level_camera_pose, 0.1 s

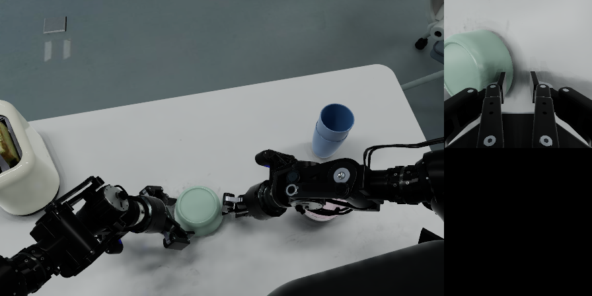R 24 883 310, -47 87 13, 88 48 -4, 32. L -89 897 299, 47 85 23, -47 2 88, 87. Camera 914, 0 88 47, 100 0 0
R506721327453587513588548496032 L478724325547585523453502588087

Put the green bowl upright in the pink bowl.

R506712328447584511585553502033 L482718323558577526448510585081
